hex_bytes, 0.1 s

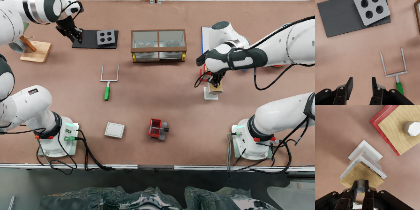R 316 902 462, 21 94 -25, 74 1 67, 19. L -434 793 666, 0 100 0, 96 0 -26, 41. Camera 1034, -1 93 36, 100 1 0

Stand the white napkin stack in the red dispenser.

809802816800800800FFD8008008008008008008CF
